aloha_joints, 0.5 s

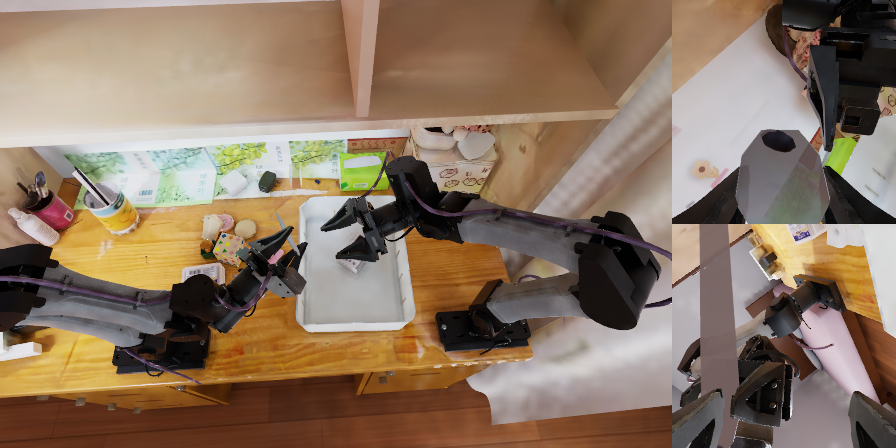R joints 45 70 39 -2 -51 96, 135 -31 217, -18 92 -34, -48 -38 -79, 63. L joints -90 66 16 60 -44 56, 116 43 267, 69 -71 13, -40 -53 -75, 36. Camera -202 -12 858, 50 -3 -86, -6 -100 0
[-1.574, 1.150, 0.273, 1.051, -0.771, 0.973, 0.40, 0.783, 1.218, 0.678, -0.036, -0.893, 1.679, 0.71]

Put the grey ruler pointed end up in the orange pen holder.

[-1.404, 1.000, 0.209, 1.027, -0.760, 0.919, 0.36, 0.773, 1.211, 0.679, -0.062, -0.912, 1.663, 0.72]
